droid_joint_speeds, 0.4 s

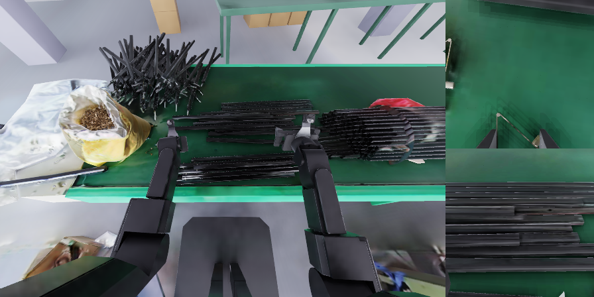R joints 3 6 -1 -104 -4 0 33, 560 -237 145, 92 -1 -38, 0 -100 3, 99. L joints 8 -3 -4 83 1 15 -60, 566 234 14, 51 13 -85, 21 -98 -3, 27. Torso joints 20. Base. Camera 220 25 586, 50 0 -87, 0 -100 0

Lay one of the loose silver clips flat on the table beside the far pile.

[0.00, 0.00, 0.00, 0.00, 0.00, 0.00, 0.00, 0.01, 0.00, 0.01, 0.00, 0.00, 0.01, 0.00, 0.01, 1.00, 0.000, 0.000, 0.000, 0.000]
